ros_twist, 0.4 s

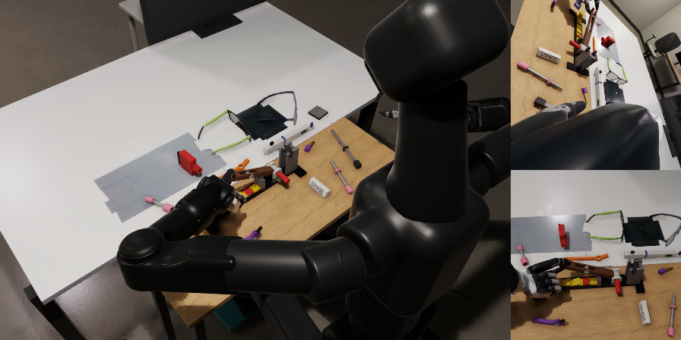R 368 -316 197, 46 75 -47, 74 -3 68, 24, tips -31 86 170, -32 133 176, -33 99 117, -52 101 114, -69 103 109. L 452 110 115, 57 -81 -15, 11 26 -96, 24, tips -7 88 173, -7 134 184, 6 98 122, 25 101 123, 44 103 122. Camera -267 552 1054, 55 -39 -74, -58 -81 0

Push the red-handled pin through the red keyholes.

right_twist: {linear: {x: 0.000, y: 0.000, z: 0.000}, angular: {x: 0.00, y: 0.00, z: 0.00}}
right_gripper: {position: 0.030}
right_thumb: {thumb_x: 0.000, thumb_y: 0.000, thumb_z: 0.000}
right_index: {index_x: 0.000, index_y: 0.000, index_z: 0.000}
right_middle: {middle_x: 0.000, middle_y: 0.000, middle_z: 0.000}
right_ring: {ring_x: 0.000, ring_y: 0.000, ring_z: 0.000}
right_little: {little_x: 0.000, little_y: 0.000, little_z: 0.000}
left_twist: {linear: {x: 0.095, y: -0.039, z: 0.134}, angular: {x: -0.07, y: -0.76, z: -0.20}}
left_gripper: {position: 0.029}
left_thumb: {thumb_x: 0.000, thumb_y: 0.000, thumb_z: 0.000}
left_index: {index_x: 0.000, index_y: 0.000, index_z: 0.000}
left_middle: {middle_x: 0.000, middle_y: 0.000, middle_z: 0.000}
left_ring: {ring_x: 0.000, ring_y: 0.000, ring_z: 0.000}
left_little: {little_x: 0.000, little_y: 0.000, little_z: 0.000}
